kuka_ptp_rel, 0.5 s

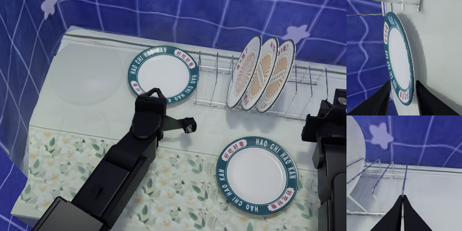R joints -15 7 1 -77 -3 1 23, 569 -249 86, 93 -2 -37, 0 -100 6, 2. L joints 20 -5 -24 67 -69 -16 -21, 566 132 25, 91 2 -41, -41 -1 -91, 38. Camera 110 19 811, 47 7 -88, 15 -99 0

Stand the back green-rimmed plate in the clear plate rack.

R: GRIP(0.0)
L: PTP_REL {A1 -0.03, A2 0.03, A3 0.06, A4 0.02, A5 -0.07, A6 -0.02, A7 0.05}
L: GRIP(38.3)
